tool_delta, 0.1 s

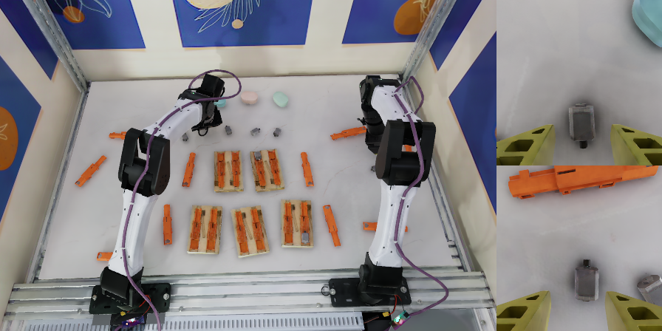R 402 911 614, 41 91 -8, -24 3 -97, 36. L -160 921 719, -14 87 48, 96 -1 28, 35. Camera 954, -1 86 51, 100 2 0

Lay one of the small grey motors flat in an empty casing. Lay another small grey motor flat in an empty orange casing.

R497505506497501499501 L502499498500500500501
